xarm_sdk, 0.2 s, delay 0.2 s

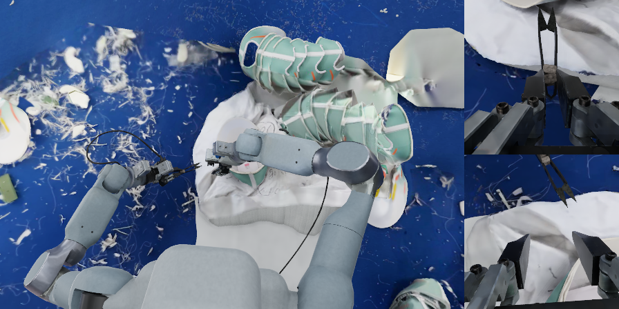R 446 59 195, -2 43 -90, 100 4 0, 42. L 438 186 130, 33 -63 -70, -89 -45 0, 11. Camera 73 -33 1529, 31 2 -95, 8 -100 1
right.set_servo_cartesian([445.8, 59.3, 195.5, -179.8, -25.3, 92.5])
right.set_gripper_position(352)
left.set_servo_cartesian([438.3, 185.7, 129.6, -179.7, -45.3, -63.1])
left.set_gripper_position(95)

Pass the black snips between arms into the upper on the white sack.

right.set_servo_cartesian([448.3, 78.4, 179.8, -179.6, -25.2, 99.7])
right.set_gripper_position(342)
left.set_servo_cartesian([433.3, 176.3, 140.8, -179.9, -44.9, -70.0])
left.set_gripper_position(0)
